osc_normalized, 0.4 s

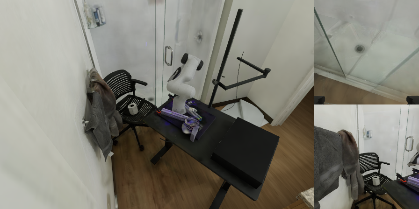R -234 -613 9, 7 -54 -84, -97 -23 7, 78. Camera 559 937 1148, -26 -70 -67, -94 35 0

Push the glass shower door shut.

[0.054, -0.223, 0.000, -0.005, -0.028, -0.121, -1.00]
